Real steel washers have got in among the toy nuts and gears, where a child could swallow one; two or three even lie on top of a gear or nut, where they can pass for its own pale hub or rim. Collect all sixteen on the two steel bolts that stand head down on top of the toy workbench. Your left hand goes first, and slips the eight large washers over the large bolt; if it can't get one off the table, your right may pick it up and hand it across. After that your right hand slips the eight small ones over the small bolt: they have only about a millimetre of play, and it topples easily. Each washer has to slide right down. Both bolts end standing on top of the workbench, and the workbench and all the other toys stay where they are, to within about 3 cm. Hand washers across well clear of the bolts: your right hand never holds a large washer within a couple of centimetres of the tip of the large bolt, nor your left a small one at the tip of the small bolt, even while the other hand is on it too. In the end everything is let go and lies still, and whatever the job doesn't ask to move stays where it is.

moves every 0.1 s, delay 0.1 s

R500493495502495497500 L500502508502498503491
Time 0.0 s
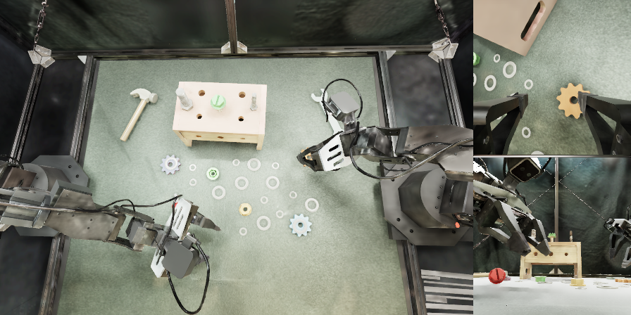C576 R532650288448583520420462453058 L480651237568570480540488591058

R500485490503490495500 L499503516504496507491
R501465480506479491500 L495504529507495515494
R503450472508472489500 L494500540508493521500
R513440464508468487500 L491495535503493522500
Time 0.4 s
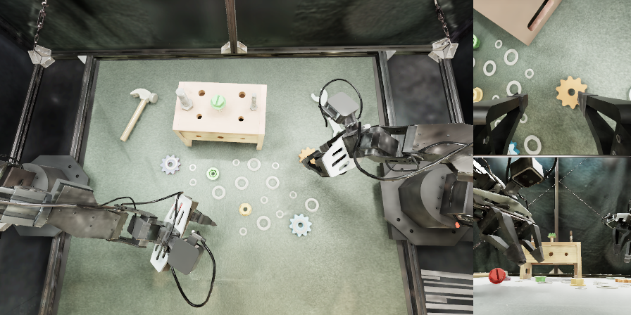C576 R535643282456589515428475435058 L476656244554583489540486591049

R522436462508466487500 L489491526500495520500
R531436464507467488500 L492487514498499513500
R539439466506468489500 L495485508497500509500
R546443470505469489500 L499486505497500505500
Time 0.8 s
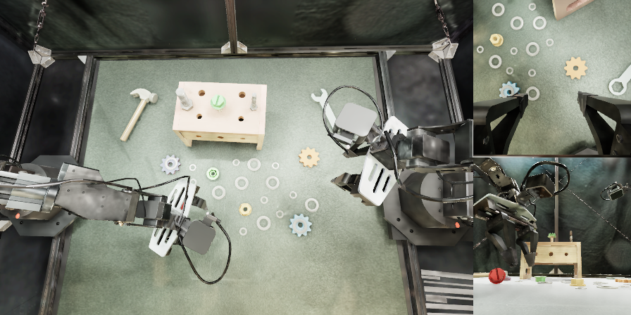C576 R544625271466594508453490412058 L471656250536593490540495592049

R552445472504469490500 L501486505498499503500
R547455480503474492500 L504488504
R540464485502479494500 L507488503
R527475491501487496500 L508489504499499497500
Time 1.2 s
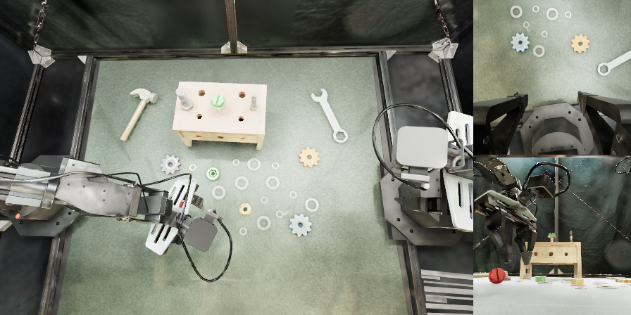C576 R562609263477597502486499401058 L469655250529595488540499591049

R517482493501491498500 L508489504499499496500
R510487495500493499500 L508489504500499496500
R508489496500494500500 L508489504500499497500
R504492497500497501500 L506492503
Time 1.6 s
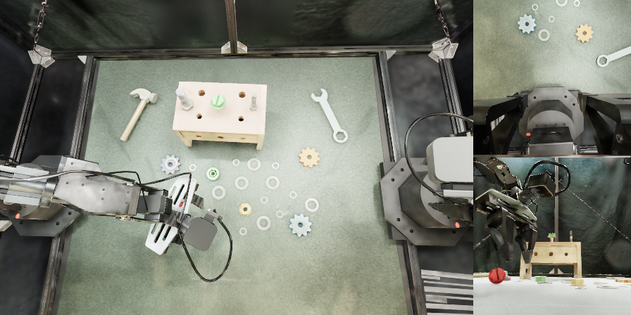C576 R570604261481598501497500400058 L470654250531594488540499591049

R501493498 L504495502
R498494498 L502497501
R497495498
R497495498
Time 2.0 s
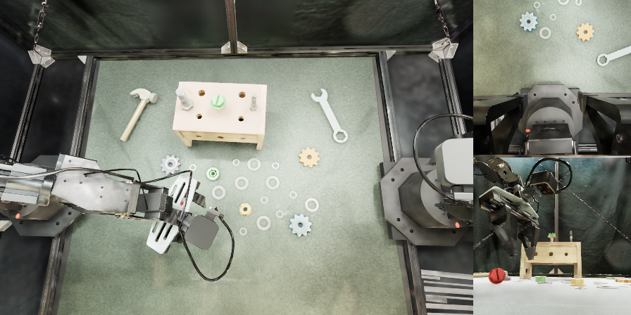C576 R571604260481598501498500400058 L471652251532594488540498592049

R497495498
R498497498
R499498499
hold
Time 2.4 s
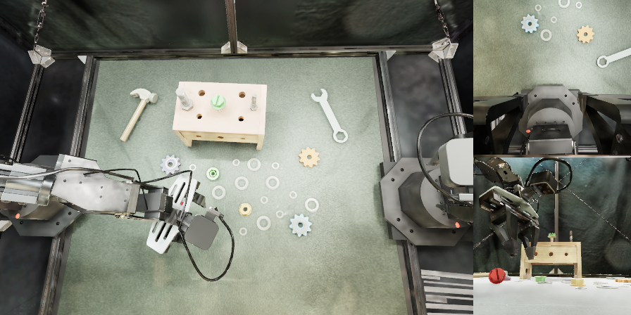C576 R570603260479598501499500400058 L471652251532594488540498592049

hold
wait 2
L506503507
L510505515
L520512530
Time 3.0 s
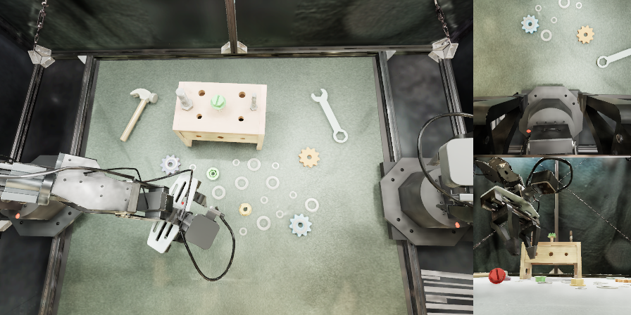C576 R570603260479598501499500400058 L472652252533594488540498592049

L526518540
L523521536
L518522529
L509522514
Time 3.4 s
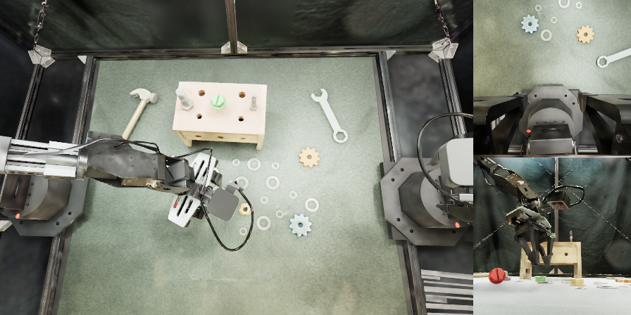C576 R570603260479598501499500400058 L480656264533594488540498592049

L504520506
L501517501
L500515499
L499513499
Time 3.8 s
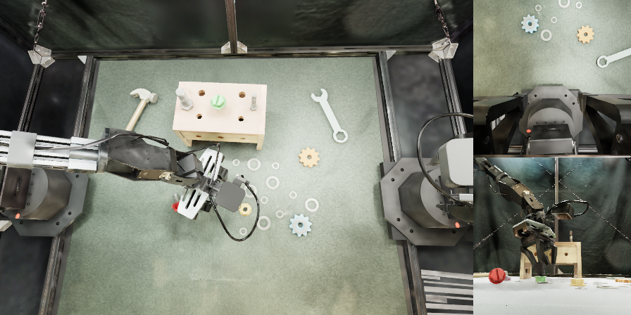C576 R570603260479598501499500400058 L483661266533594488540498592049

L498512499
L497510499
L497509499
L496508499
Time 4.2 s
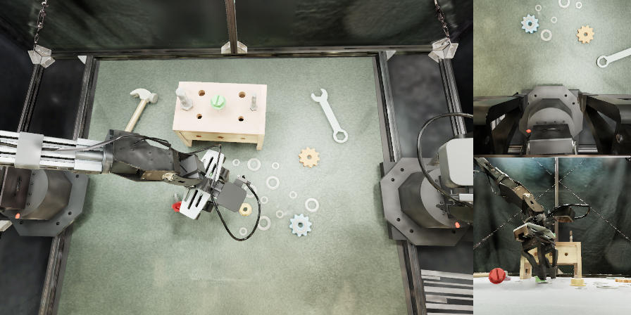C576 R570603260479598501499500400058 L483663266534593488540498592049

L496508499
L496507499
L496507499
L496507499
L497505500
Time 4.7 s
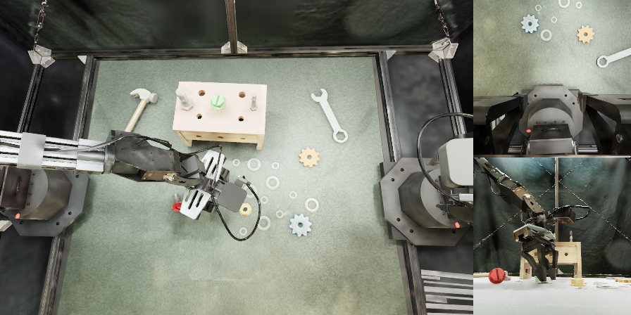C576 R570603260479598501499500400058 L483664266533594488540498592049

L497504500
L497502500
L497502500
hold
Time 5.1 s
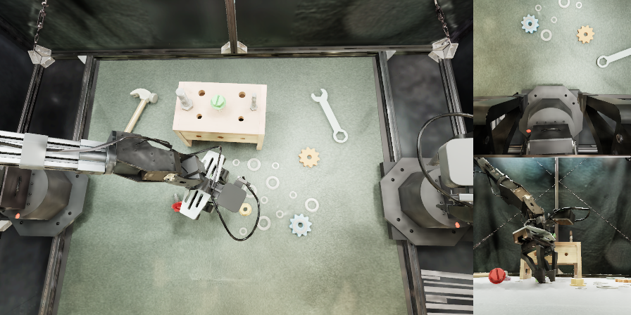C576 R570603260479598501499500400058 L482665266533594488540498592049

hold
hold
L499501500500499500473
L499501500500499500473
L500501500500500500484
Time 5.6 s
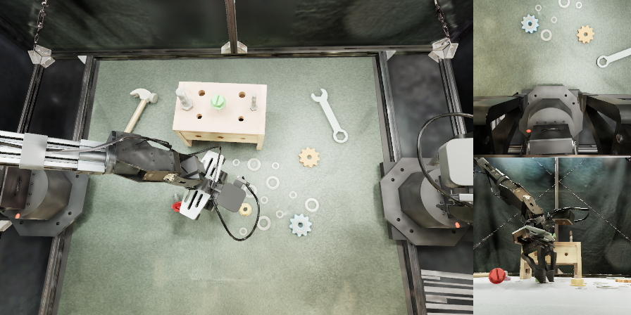C576 R570603260479598501499500400058 L482665266533594487539499592031

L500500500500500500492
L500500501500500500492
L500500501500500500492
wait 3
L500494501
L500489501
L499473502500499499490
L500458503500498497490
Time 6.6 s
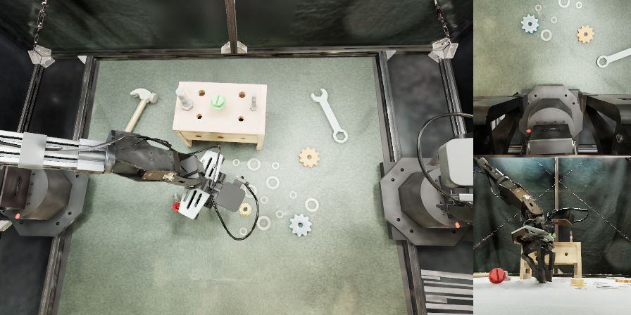C576 R570603260479598501499500400058 L481664266531594488539499592031

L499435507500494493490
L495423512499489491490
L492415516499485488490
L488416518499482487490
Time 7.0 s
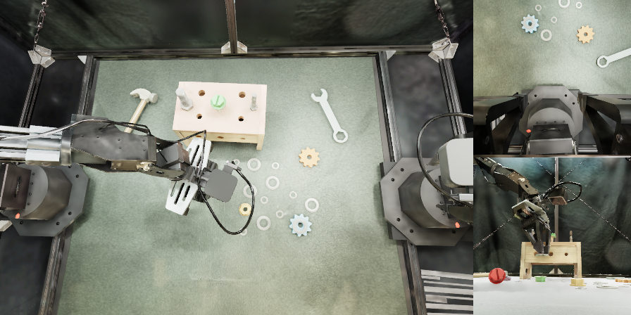C576 R570603260479598501499500400058 L479641270539592491528498596031

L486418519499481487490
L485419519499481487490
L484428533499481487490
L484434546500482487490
